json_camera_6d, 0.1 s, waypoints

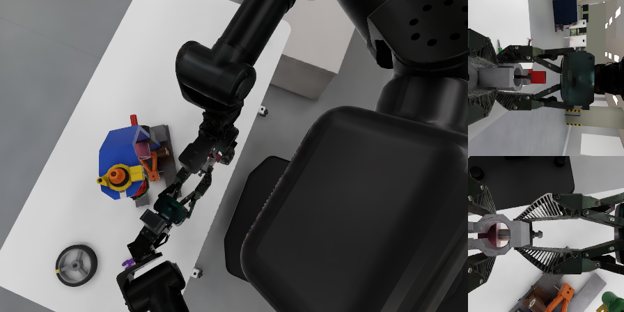R -56 -2 810, -15 36 92, -82 -56 9, 44. L -81 29 773, 55 -77 33, 83 55 -9, 26. Camera 958, 0 -18 -98
{"right": {"position": [-0.056, -0.002, 0.810], "rotation": [-0.545, 0.746, -0.383, -0.825, -0.558, 0.088], "gripper": 0.044}, "left": {"position": [-0.081, 0.029, 0.773], "rotation": [0.114, -0.326, -0.939, 0.829, 0.552, -0.091], "gripper": 0.026}}

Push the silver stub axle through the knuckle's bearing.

{"right": {"position": [-0.061, 0.003, 0.809], "rotation": [-0.543, 0.746, -0.385, -0.826, -0.558, 0.084], "gripper": 0.000}, "left": {"position": [-0.081, 0.029, 0.774], "rotation": [0.111, -0.330, -0.938, 0.827, 0.554, -0.097], "gripper": 0.000}}
